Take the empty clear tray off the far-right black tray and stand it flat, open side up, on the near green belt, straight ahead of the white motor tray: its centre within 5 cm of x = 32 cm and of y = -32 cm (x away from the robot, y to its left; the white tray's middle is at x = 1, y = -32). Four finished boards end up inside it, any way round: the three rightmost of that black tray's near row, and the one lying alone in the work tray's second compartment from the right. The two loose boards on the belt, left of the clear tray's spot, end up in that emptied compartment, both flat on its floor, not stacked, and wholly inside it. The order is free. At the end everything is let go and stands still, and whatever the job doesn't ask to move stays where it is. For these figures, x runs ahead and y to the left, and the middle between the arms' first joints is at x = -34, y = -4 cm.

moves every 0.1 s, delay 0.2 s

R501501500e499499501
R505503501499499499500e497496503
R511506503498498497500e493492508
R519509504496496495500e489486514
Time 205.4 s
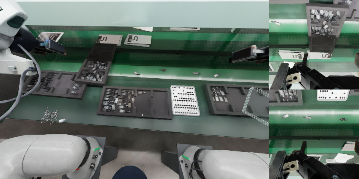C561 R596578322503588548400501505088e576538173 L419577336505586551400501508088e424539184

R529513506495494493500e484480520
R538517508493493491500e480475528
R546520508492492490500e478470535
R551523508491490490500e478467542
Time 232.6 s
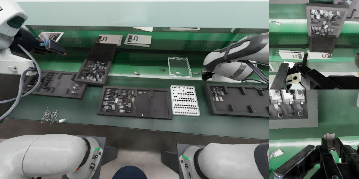C561 R618661359501599516400499509021e590519269 L419577336505586551400501508088e424539184

R473499532507499500490
R473499534507499500490
R471499538508499499490
R475499532507500499490
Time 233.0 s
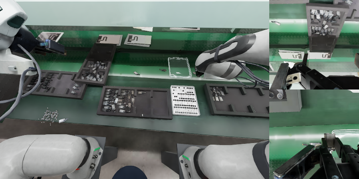C561 R610661368502597523400500508021e588521273 L419577336505586551400501508088e424539184

R475503531507500499490
R478506529507499499490
R485505523506499499490
R491512516503499499490
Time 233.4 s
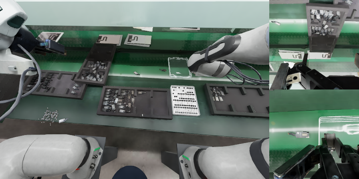C561 R602662376502596529400499508021e586523277 L419577336505586551400501508088e424539184

R496515511
R497516508
R498514507
R498511507
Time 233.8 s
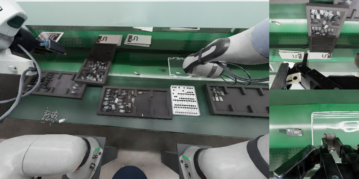C561 R598667381502594533400500507021e586527283 L419577336505586551400501508088e424539184

R498506506
R498504505
R498503504
R498504504500500500490
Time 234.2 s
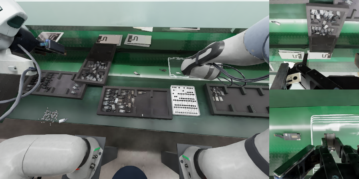C561 R598672382502594533400500507021e586530287 L419577336505586551400501508088e424539184

R498505503
R498503504
R498500503501500500514
R498498503501500499509
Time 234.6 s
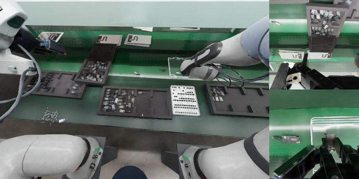C561 R598674382502595532400500507021e586531288 L419577336505586551400501508088e424539184

R498496503501500499509
R498495503
R498494503
R499495503
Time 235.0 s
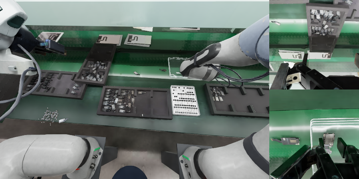C561 R598675382502595532400500507032e586532289 L419577336505586551400501508088e424539184

R499495502
R500495502
R499495502
R499495502
R499495502
R499495502
R500495502
R499495501
R500496501
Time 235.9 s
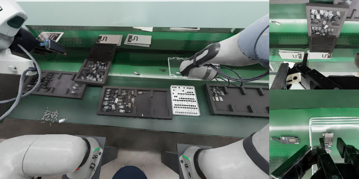C561 R598675383502595532400500507030e586532289 L419577336505586551400501508088e424539184

R500496500
R500496500
R500497500
R500497499
R500497499
R500497499
R500497499
R500497499
R500497499
R500497499
R499497499
R499497499
R499497499
R500497499
R500497498
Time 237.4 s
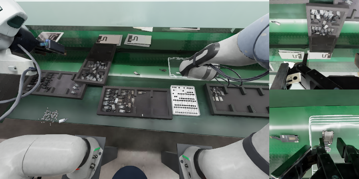C561 R598675383503594533400500507030e585532289 L419577336505586551400501508088e424539184

R500497498
R500497498
R500497498
R500497498
R500498498
R500499498
R500500497
R500500497
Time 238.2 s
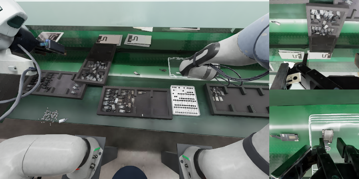C561 R598674384503594533400500507030e585532289 L419577336505586551400501508088e424539184

R500500497
R501483493501500500500
R503465490
R510462478500499501500
R517466466496498501500
R524478456493496501500
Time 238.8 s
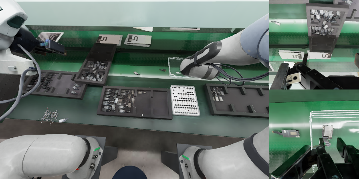C561 R598670384503594535400501508030e585530286 L419577336505586551400501508088e424539184

R527488452492495501500
R527494452492494501500
R519498463494495501500
R518498464494495502500
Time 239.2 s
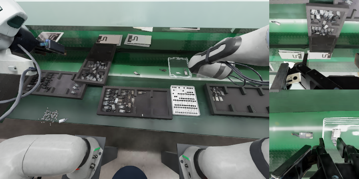C561 R606663374503595530400501507030e588523277 L419577336505586551400501508088e424539184

R518497463494495502500
R520496460493495503500
R517495467495496502500
R517493466495496502500
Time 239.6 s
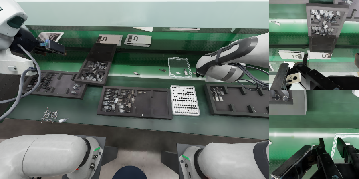C561 R613663365502597525400501504030e590520272 L419577336505586551400501508088e424539184

R518493465495495502500
R520494460494495503500
R517494467495496502500
R519494466495496502500
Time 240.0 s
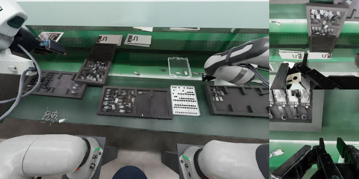C561 R620662353501598518400500501030e591518266 L419577336505586551400501508088e424539184

R521494465494495502500
R524494460493494502500
R521494467495495502500
R523494466495495501500
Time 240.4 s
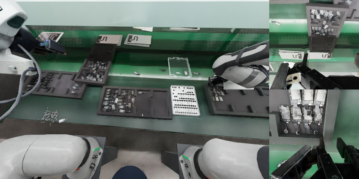C561 R627661344499599512400499499030e592516261 L419577336505586551400501508088e424539184

R524494464494494501500
R526494459493494501500
R522494466495494500500
R521499468495494500500
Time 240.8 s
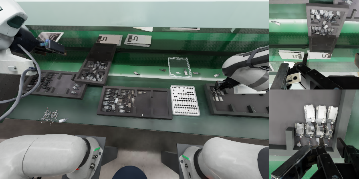C561 R633660336497600508400497498030e592515258 L419577336505586551400501508088e424539184

R518504471495494500500
R513505477495494501500
R510511484497495501500
R507516490498496500500
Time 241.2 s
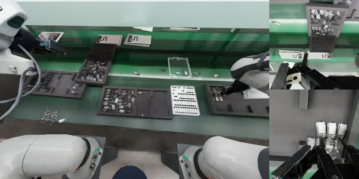C561 R640660326497600502400497496030e593515255 L419577336505586551400501508088e424539184

R505520494498496500500
R506522496499496500500
R507522498499496500500
R508521498499496500500
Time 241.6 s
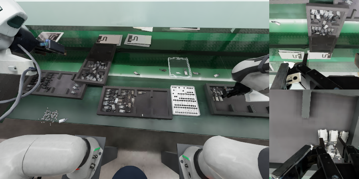C561 R641661323496600500400496495030e594515255 L419577336505586551400501508088e424539184

R508519499500496500500
R508515500500496500500
R508514500500497500500
R507514501500497500500
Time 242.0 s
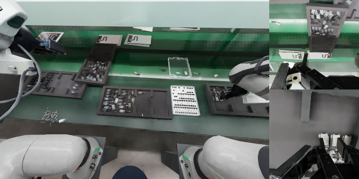C561 R641666322496600499400496495030e596516259 L419577336505586551400501508088e424539184

R507512501500497500500
R506511501500497500500
R506509502500497500500
R506507502500497500500
